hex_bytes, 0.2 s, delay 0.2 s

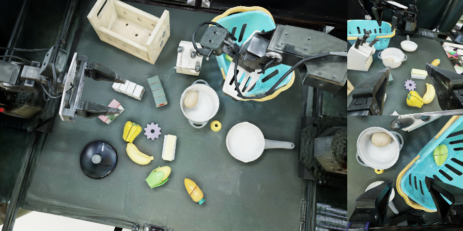R 153 535 206, -6 99 14, 50 -9 86, 60. L -128 495 145, 96 25 -10, -5 -20 -98, 68. Camera 699, 0 98 20, 100 0 0

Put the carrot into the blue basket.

7BF7328008007E48361C8800800800800800800000
